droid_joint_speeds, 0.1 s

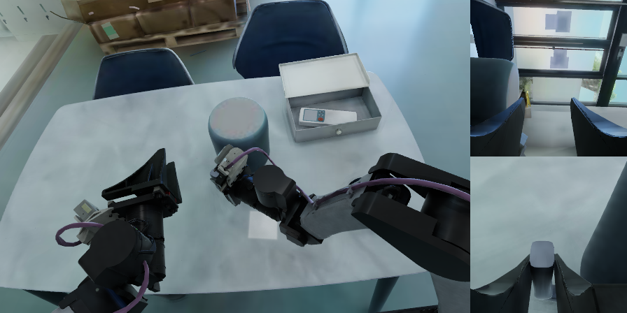R joints 49 118 52 61 1 -4, 357 93 111, 67 74 -8, 74 -66 8, 19. L joints -45 53 26 27 -51 -93, 300 159 286, 100 9 0, 0 4 100, 42. Camera 3 -2 702, 56 6 -82, -10 -98 -14

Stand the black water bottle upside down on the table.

[0.00, 0.01, -0.02, 0.07, 0.00, -0.02, 0.57, 0.00, 0.00, 0.00, 0.00, 0.00, 0.00, 0.53]
